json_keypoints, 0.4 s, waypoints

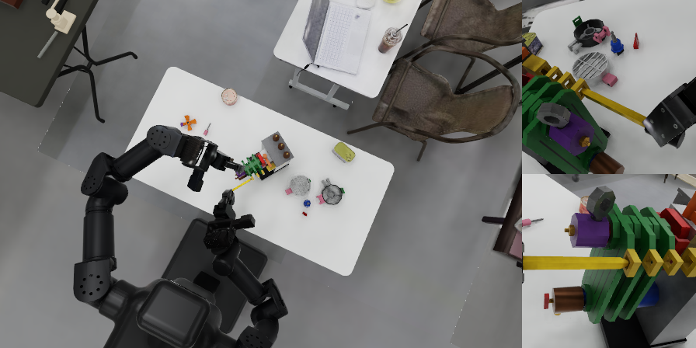R 396 55 200, 75 25 -61, -38 -59 -71, 16. L 506 70 290, 18 -61 -77, 11 79 -60, 66. Camera 423 -72 1383, 9 4 -100, 45 -89 0
{"right": {"points": [306.0, 24.7, 274.1, 402.7, 65.4, 213.1, 389.0, 44.2, 187.8]}, "left": {"points": [484.6, 142.8, 382.9, 511.2, 103.9, 264.6, 501.8, 35.9, 315.9]}}

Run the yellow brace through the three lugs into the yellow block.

{"right": {"points": [312.6, 21.4, 276.7, 405.9, 57.3, 209.5, 398.3, 45.1, 195.4]}, "left": {"points": [483.6, 142.1, 383.3, 510.9, 104.2, 264.6, 500.4, 35.3, 315.6]}}
